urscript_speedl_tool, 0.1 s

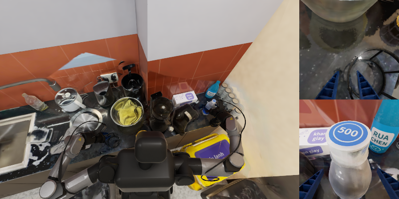R 522 1039 571, -21 53 82, 97 0 24, 96. L -319 1102 337, 52 76 40, 73 -15 -67, 31. Camera 1164, 1 85 52, 100 -1 0

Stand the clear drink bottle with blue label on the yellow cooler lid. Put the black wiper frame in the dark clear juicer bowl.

speedl(in_tool([-0.002, 0.000, 0.024, 0.00, 0.00, 0.00]), a=5) # right
rq_move(18) # right
speedl(in_tool([-0.007, -0.002, 0.011, 0.00, 0.00, 0.00]), a=5) # left
rq_move(180) # left
